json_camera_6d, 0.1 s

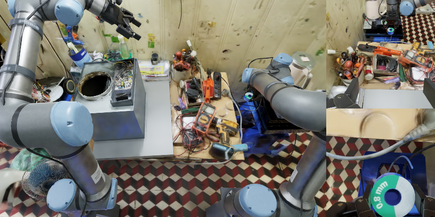R 536 -72 1162, -19 55 81, -6 -83 55, 57. L -99 -333 809, 78 31 55, 6 84 -54, 87. Camera 999, -1 -55 -84
{"right": {"position": [0.536, -0.072, 1.162], "rotation": [-0.980, -0.060, -0.192, -0.057, -0.831, 0.554], "gripper": 0.057}, "left": {"position": [-0.099, -0.333, 0.809], "rotation": [0.628, -0.454, -0.632, 0.056, 0.837, -0.545], "gripper": 0.087}}

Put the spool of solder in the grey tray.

{"right": {"position": [0.644, -0.066, 1.161], "rotation": [-0.980, -0.058, -0.191, -0.059, -0.829, 0.556], "gripper": 0.017}, "left": {"position": [-0.098, -0.333, 0.809], "rotation": [0.628, -0.453, -0.632, 0.056, 0.837, -0.544], "gripper": 0.088}}
